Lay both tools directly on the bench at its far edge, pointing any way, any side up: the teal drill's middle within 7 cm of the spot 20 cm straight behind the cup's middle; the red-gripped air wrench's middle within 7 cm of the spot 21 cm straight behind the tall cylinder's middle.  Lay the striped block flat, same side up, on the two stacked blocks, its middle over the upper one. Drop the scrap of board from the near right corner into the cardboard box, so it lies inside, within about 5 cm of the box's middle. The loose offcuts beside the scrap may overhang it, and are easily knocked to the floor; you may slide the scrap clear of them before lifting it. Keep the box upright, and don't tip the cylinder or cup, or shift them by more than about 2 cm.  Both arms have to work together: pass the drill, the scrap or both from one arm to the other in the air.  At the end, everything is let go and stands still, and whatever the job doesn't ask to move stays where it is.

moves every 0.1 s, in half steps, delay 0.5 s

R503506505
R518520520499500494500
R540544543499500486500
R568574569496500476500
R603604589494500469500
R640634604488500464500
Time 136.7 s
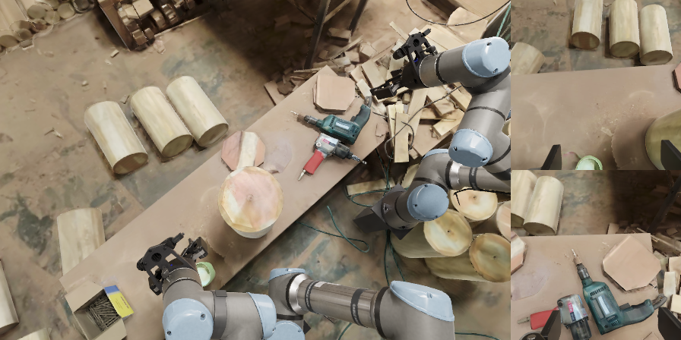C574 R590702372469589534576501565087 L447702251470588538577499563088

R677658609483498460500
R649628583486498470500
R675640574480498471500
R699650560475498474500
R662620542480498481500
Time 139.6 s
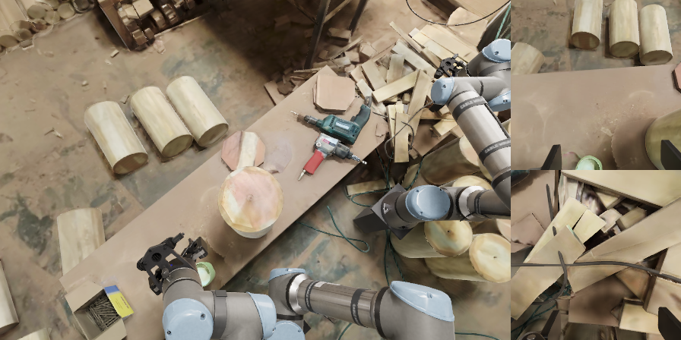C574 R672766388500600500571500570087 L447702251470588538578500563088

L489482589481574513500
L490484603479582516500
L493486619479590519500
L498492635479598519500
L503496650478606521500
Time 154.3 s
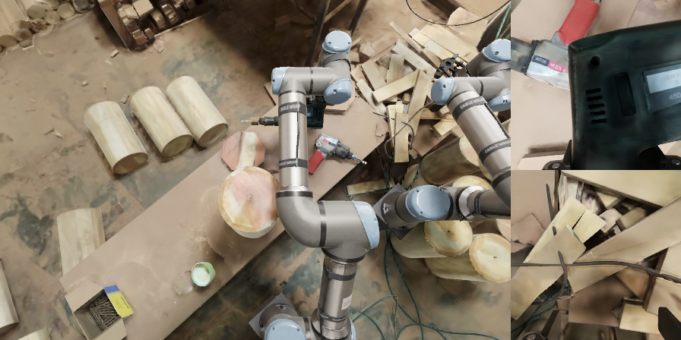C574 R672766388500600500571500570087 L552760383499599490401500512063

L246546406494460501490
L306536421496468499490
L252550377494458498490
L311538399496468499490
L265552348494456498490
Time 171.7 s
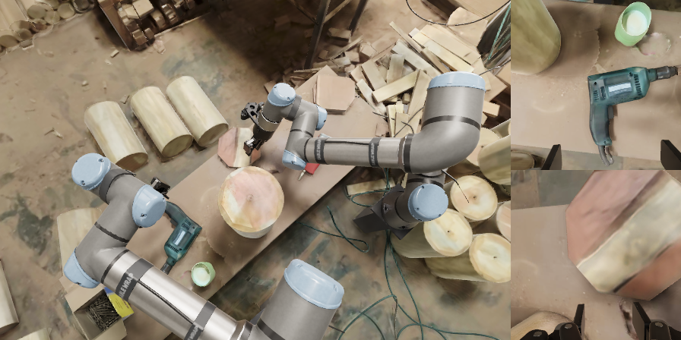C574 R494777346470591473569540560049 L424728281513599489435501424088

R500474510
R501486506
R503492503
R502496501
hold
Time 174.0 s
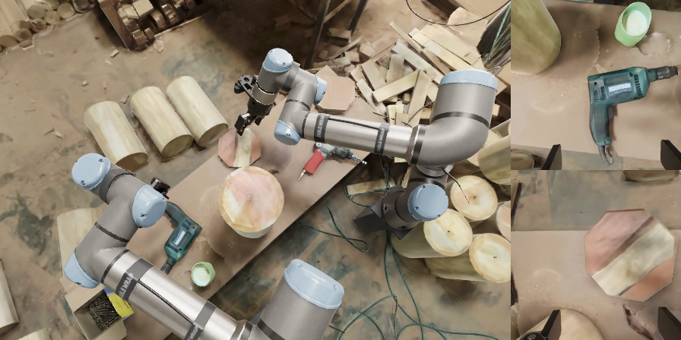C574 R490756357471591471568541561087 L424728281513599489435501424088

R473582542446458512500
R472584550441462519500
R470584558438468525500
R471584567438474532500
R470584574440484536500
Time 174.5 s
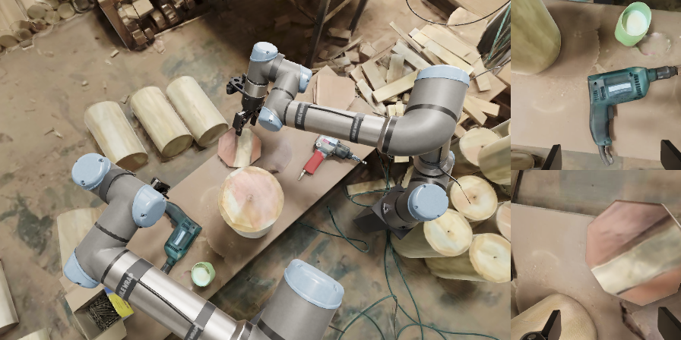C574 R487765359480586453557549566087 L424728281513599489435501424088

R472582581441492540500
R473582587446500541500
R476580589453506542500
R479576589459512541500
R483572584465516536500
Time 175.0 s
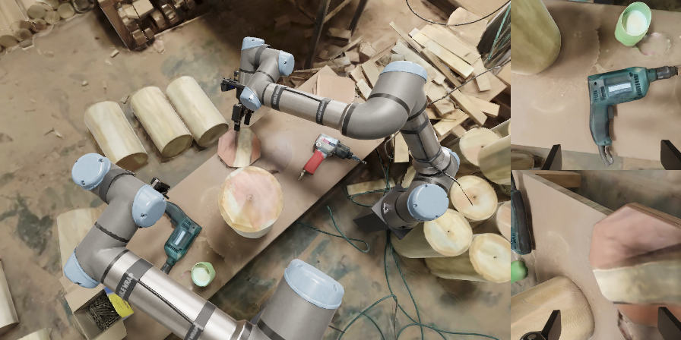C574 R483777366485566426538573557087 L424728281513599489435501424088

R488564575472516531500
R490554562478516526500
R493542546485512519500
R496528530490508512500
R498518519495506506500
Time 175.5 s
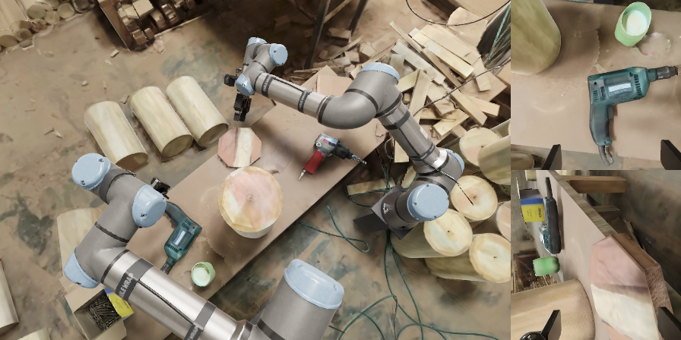C574 R480789379475539411520592535087 L424728281513599489435501424088

R498510509
R499506504
R499504502
R499504502
hold
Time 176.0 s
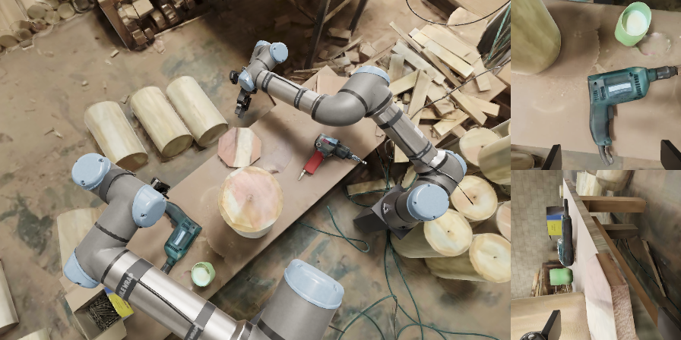C574 R478796387464525410510597523087 L424728281513599489435501424088

hold
hold
R499508492500500500492
R497512482500500500492
R494518472500500500484
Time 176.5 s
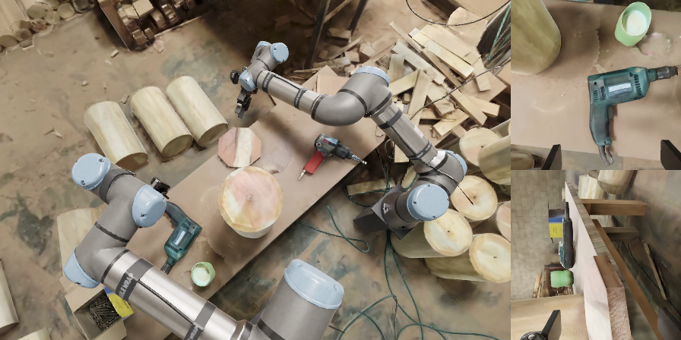C574 R478797388463524410510597522087 L424728281513599489435501424088

R494518464500498500484
R493512471500498500491
R494512469500498500487
R493510471500500500494
R493508474500500500495
R492508472500500500492
R492506472
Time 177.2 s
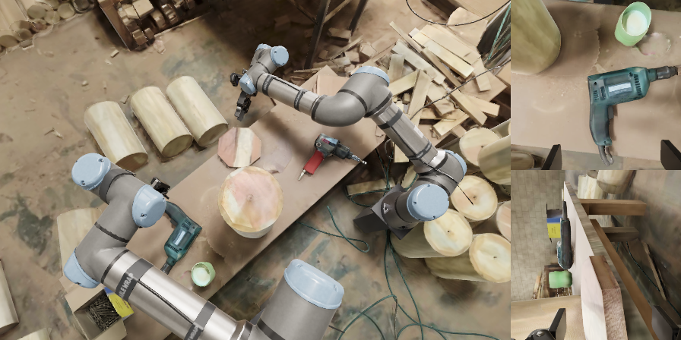C574 R478799386463524410510597522075 L424728281513599489435501424088

R492506472
R493504476
R494502479
R494502479
R494502479
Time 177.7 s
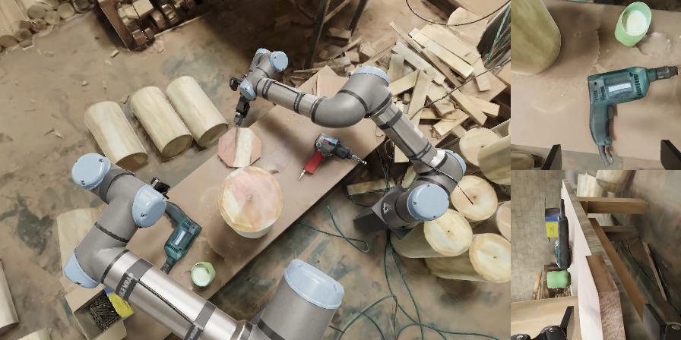C574 R477801382463524410510597522066 L424728281513599489435501424088

R492502481
R494502482
R496500486
R496500486
R496498486
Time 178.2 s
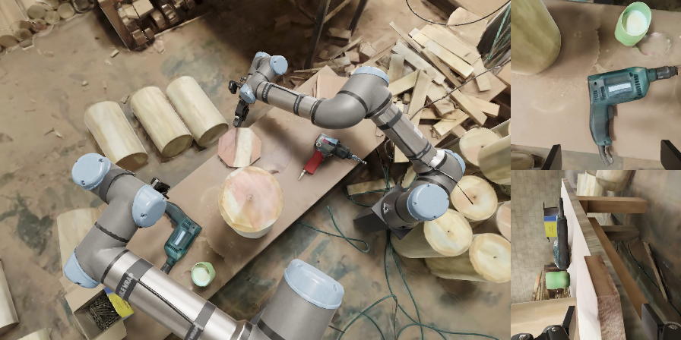C574 R476802379463524410510597522063 L424728281513599489435501424088

R496498486
R495498488
R496500489
R496500489
R496500489
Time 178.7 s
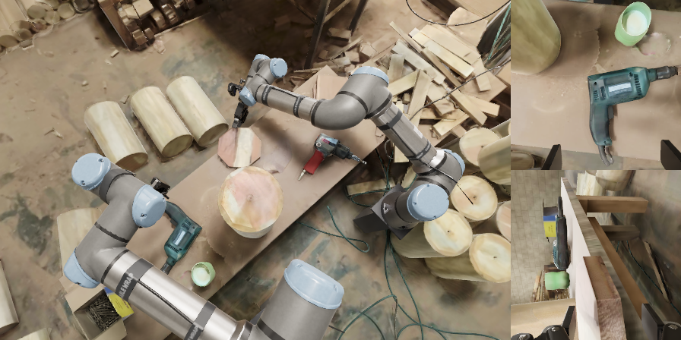C574 R475803377463524410510597522063 L424728281513599489435501424088

R496500489
R496498489
R498498490
R498496493500500500477
R498496493500500500477
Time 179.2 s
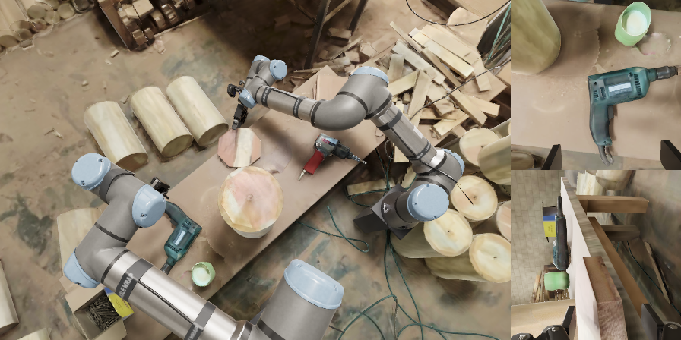C574 R475803375463524410510597522063 L424728281513599489435501424088

R498494496500500500462
R498492496500500500462
R498492496502500501461
R500492497500500503470
R500492497502498501476
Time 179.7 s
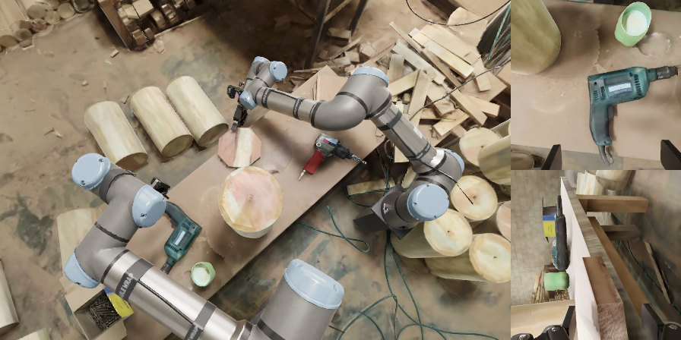C574 R475804374463524410510597522063 L424728281513599489435501424088

R500494497500498500476
R500494497500498500476
R500496497
hold
hold
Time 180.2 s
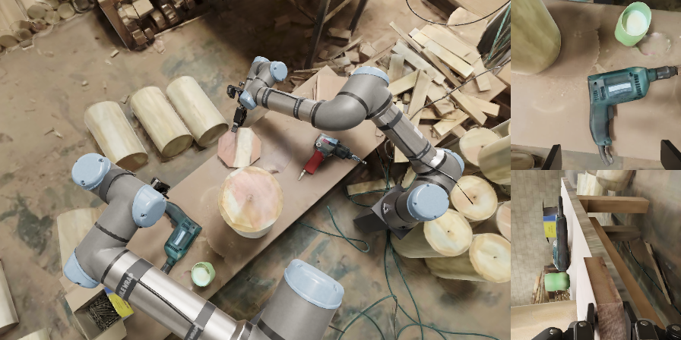C574 R474803374463524410510597522029 L424728281513599489435501424088

hold
hold
hold
hold
hold
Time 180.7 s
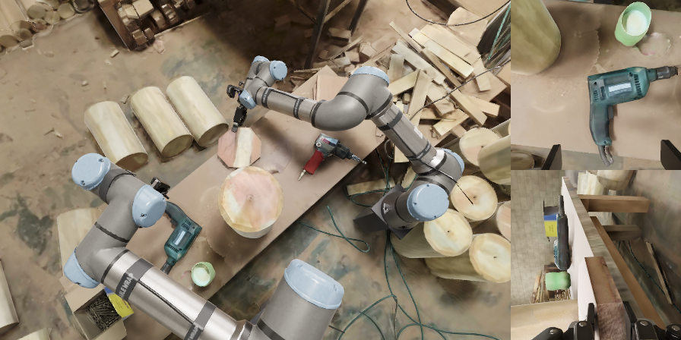C574 R474802374463524410510597522028 L424728281513599489435501424088

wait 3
R500486500
R500472500
R502444501
R502418504
R523394516
R542376527500502500478
R561366539500502500480
R573358547500502500480
R560390537500502500480
R544424528
R524452517
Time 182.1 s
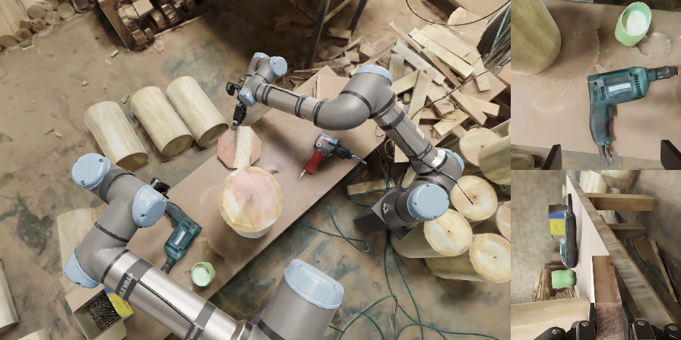C574 R475794374464524410510597522025 L424728281513599489435501424088

R514474511
R506484508
R503490505
R502492504
R502494504
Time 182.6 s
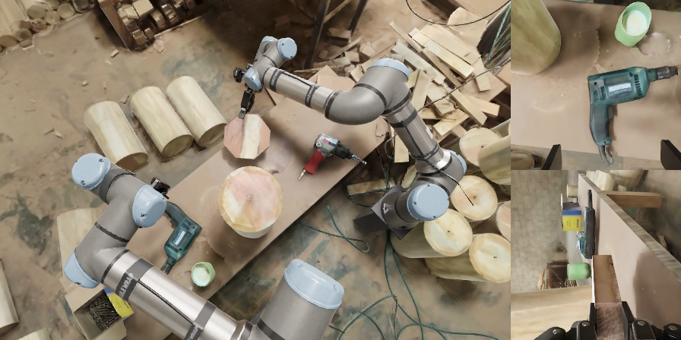C574 R484777379463524410510597522025 L424728281513599489435501424088

R500494503
R500496503
R500496503
R500498503
hold
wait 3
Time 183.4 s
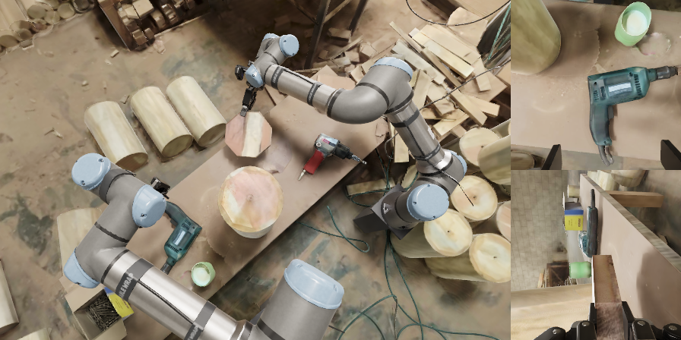C574 R485775380463524410510597522025 L424728281513599489435501424088

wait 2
R518500522500502500490
R568508581500510500490
R646518659500520500490
R637518648500518500490
R716526703500528500490
R675522656500522500490
R754524695498530499490
R704520649498524499490
R783522675497532500490
R725516630499526502490
R791516640497532503490
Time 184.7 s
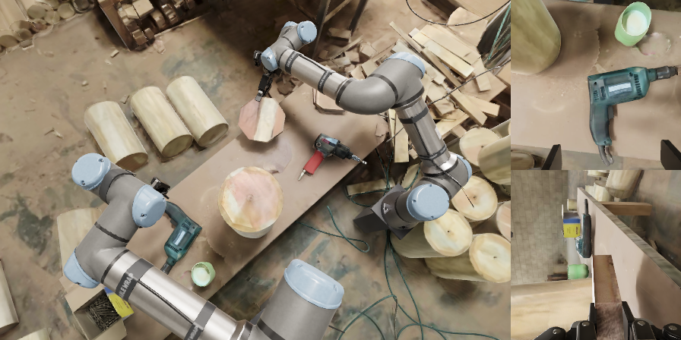C574 R503776399455524414512597521025 L424728281513599489435501424088

R725512601497524503490
R767512600497528503490
R702510570497520503490
R716508561497522503490
R683506544497518503490
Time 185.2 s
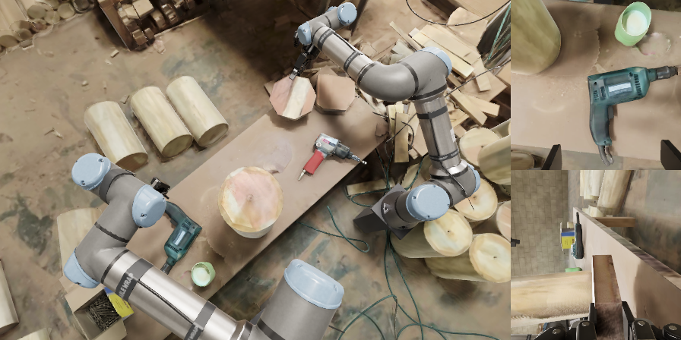C574 R538779425443524422515597519025 L424728281513599489435501424088

R636506529497512503490
R588504518499508502490
R548504508
R523504503
R510504500
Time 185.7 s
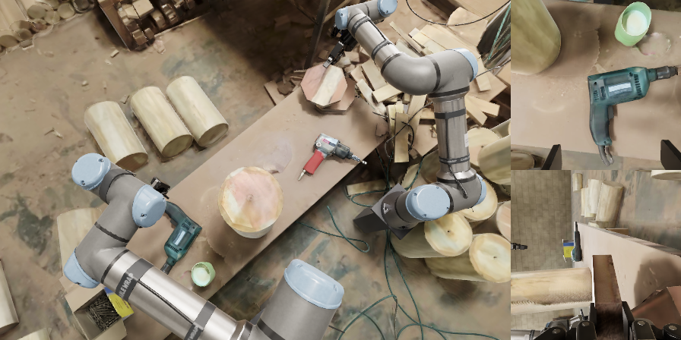C574 R573780439432522430515598516025 L424728281513599489435501424088

R506504499
R503504500
R501504498
hold
hold
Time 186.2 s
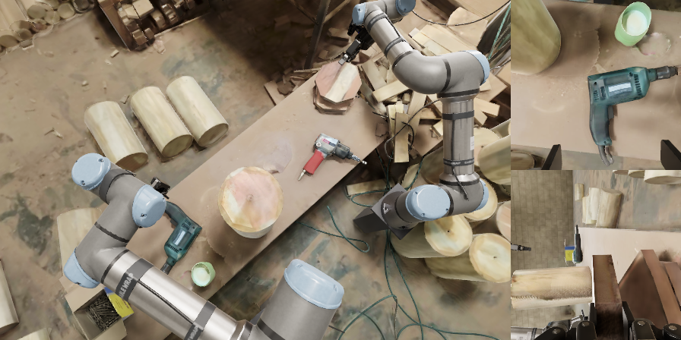C574 R586780442429521433515598515025 L424728281513599489435501424088

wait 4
R500512500
R500518500
R500518500
R500522500
R500524500
R500524500
R500524500
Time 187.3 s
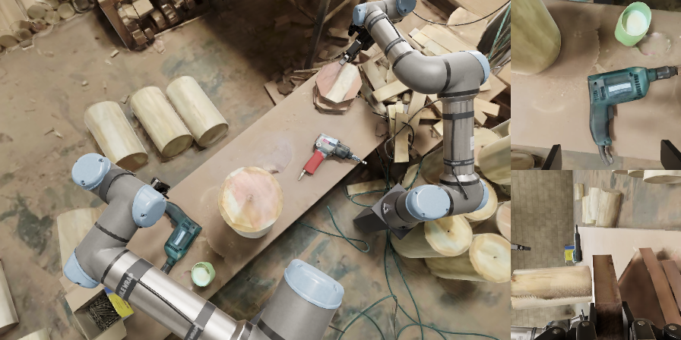C574 R587781442429521433515598514025 L424728281513599489435501424088

R500522500
R500520500
R499518502
R499516502
R499516502
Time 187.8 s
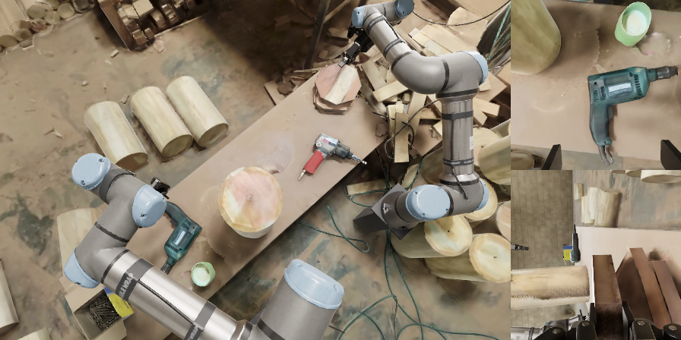C574 R587785442429521433515598514025 L424728281513599489435501424088

R500516500
R500516500
R500514500
R500512500
R499510502
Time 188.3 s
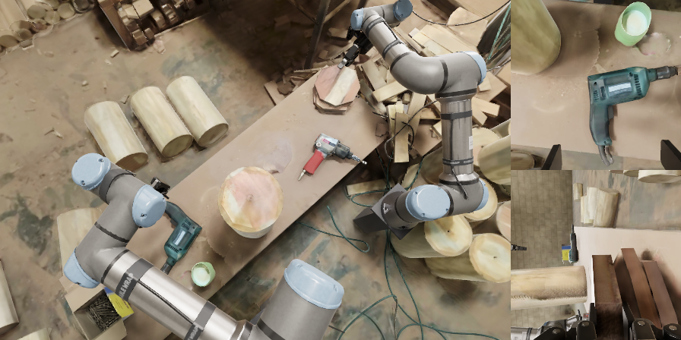C574 R587788442429521433515598514025 L424728281513599489435501424088

R499510502
R499510502
R499508502
R499508502
R500508500
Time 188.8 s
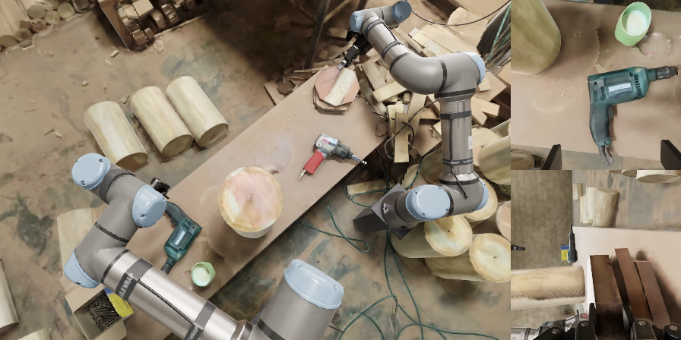C574 R587790442429521433515598514026 L424728281513599489435501424088

R500508500
R500508500
R500510500
R500510500
R499510502
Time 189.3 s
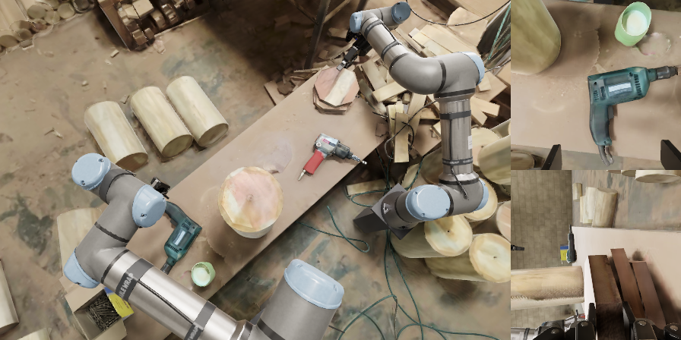C574 R587791442429521433515598514026 L424728281513599489435501424088

R499506502
R499504502
hold
hold
hold
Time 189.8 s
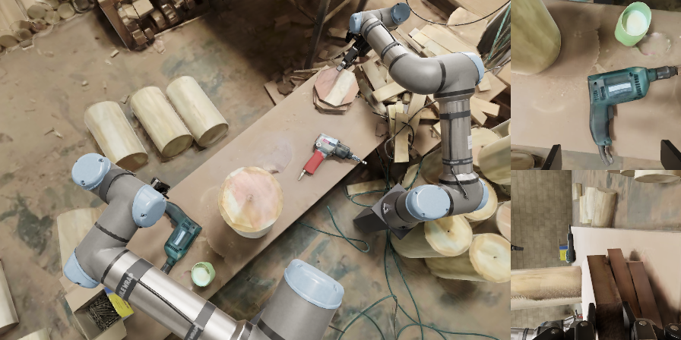C574 R587792442429521433515598514027 L424728281513599489435501424088

hold
R499500502500500500515
R499500502500500500515
R499500502500500500515
R499500502500500500515
R499498502500500500511
hold
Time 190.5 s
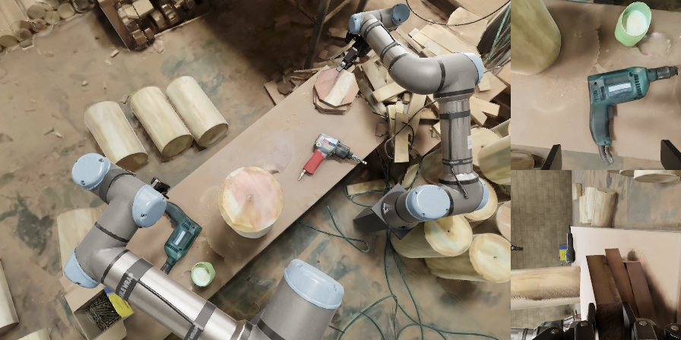C574 R587793442429521433515598514027 L424728281513599489435501424088

hold
hold
hold
hold
hold
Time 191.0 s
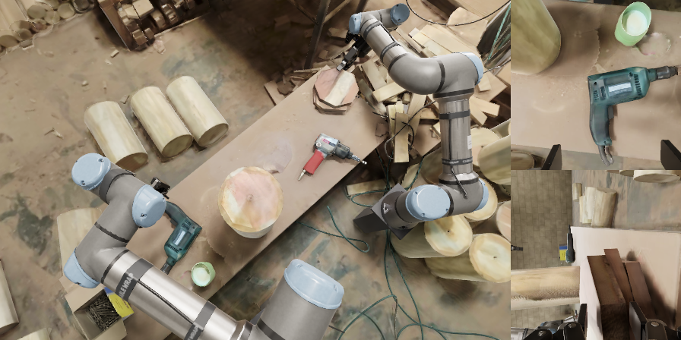C574 R587793442429521433515598514042 L424728281513599489435501424088

hold
R495500512
R491500521
R486500533
R486502530
R486498533
R485496534
R484494539
R485468534500500500520
R487442531500500500520
R491408521500500500540
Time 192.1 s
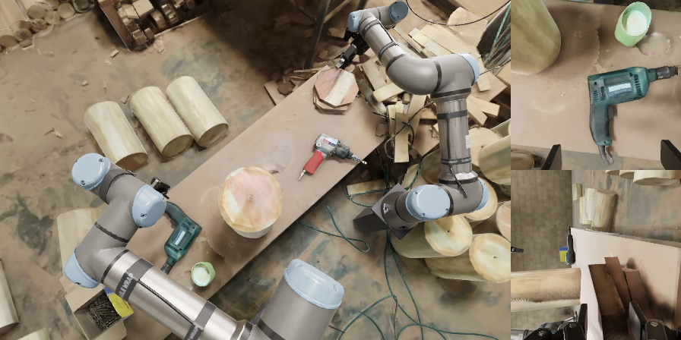C574 R585793445429521433515598514042 L424728281513599489435501424088

R494380513500500500540
R496400507500500500532
R499422504500500500525
R499452502500500500511
R500474500500500500505
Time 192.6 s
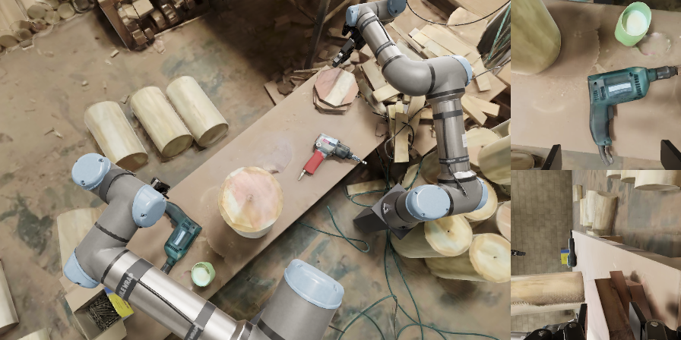C574 R583789450429521433515598514049 L424728281513599489435501424088

R500486500
R500492500
R500496500
hold
hold
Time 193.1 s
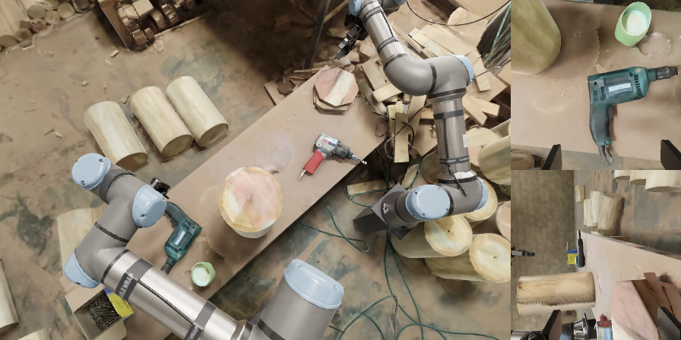C574 R583777451429521432515598514087 L424728281513599489435501424088

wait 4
L503502505499504502500
L511510522497514503500
L522524549496530505500
L538540580495548506500
L557558614492568509500
L581574647490588512500
L610588675487606515500
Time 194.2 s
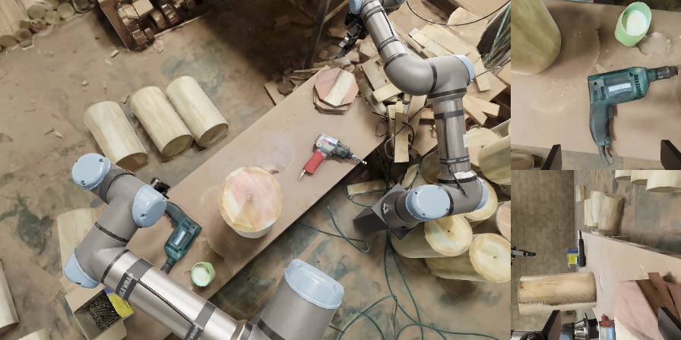C574 R583776451429521433515598514087 L424728281513599489435500424088

L645600699486622517500
L621580659489598514500
L650586670487606515500
L684592677485616519500
L653574641487594515500
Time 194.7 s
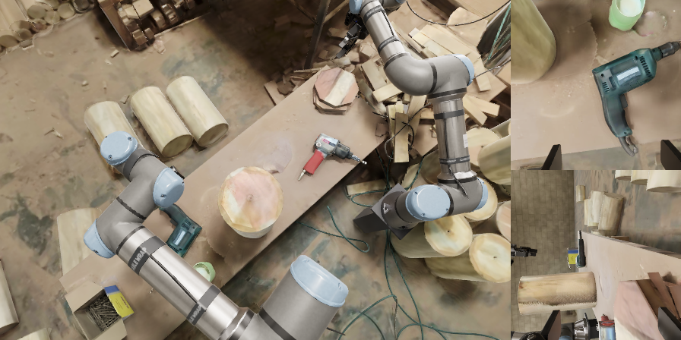C574 R583776451429521433515598514087 L431734294505599484417495444088

L696586653485608519500
L736594657484620520500
L697576623486596517500
L741584625484610520500
L682562587487580515500
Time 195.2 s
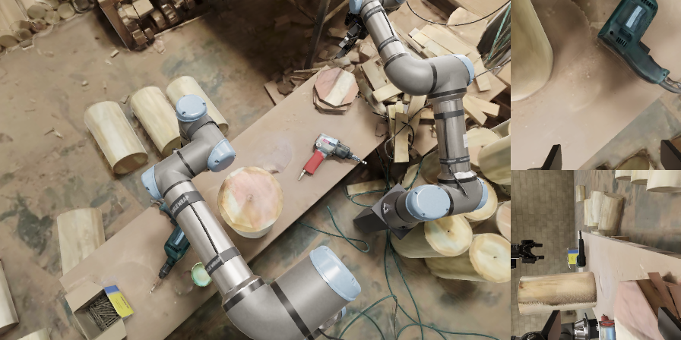C574 R583776451429521433515598514087 L451747321486597480401486499088

L729572590485596521500
L776582586484610526500
L731568565487590523500
L771574557484602526500
L702556534489574520500
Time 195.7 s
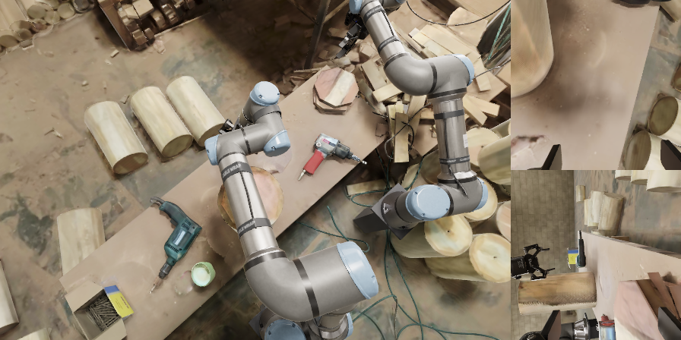C574 R583776451429521433515598514087 L482759342467593486417479552088

L737562524487584523500
L767566509487592525500
L718554503489574522500
L740556488490580525500
L742556473490578528500
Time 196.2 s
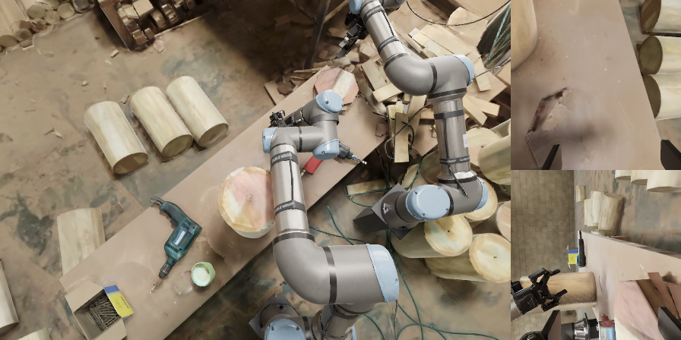C574 R583776451429521433515598514087 L518769354452588499455476586088

L745556460490580528500
L730552453493574528500
L696544451494564523500
L645534459496546517500
L594522471497530513500
